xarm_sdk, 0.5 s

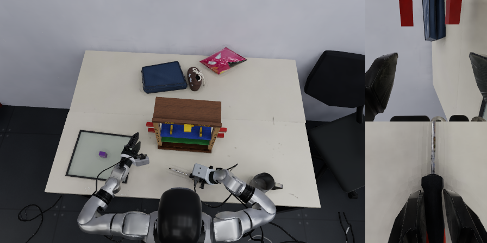R 207 -57 36, 17 65 -74, 97 -23 3, 21. L 342 193 115, 94 -31 -14, -13 3 -99, 73. Camera -18 10 1096, 42 -1 -91, 3 -100 2
right.set_servo_cartesian([206.7, -56.7, 36.1, 178.1, -42.0, 78.1])
right.set_gripper_position(216)
left.set_servo_cartesian([341.9, 193.4, 115.3, -97.8, -0.6, -108.1])
left.set_gripper_position(738)

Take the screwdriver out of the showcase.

right.set_servo_cartesian([198.7, -55.2, 18.3, 180.2, -42.3, 77.3])
right.set_gripper_position(88)
left.set_servo_cartesian([341.7, 193.2, 115.1, -97.8, -0.6, -108.2])
left.set_gripper_position(744)
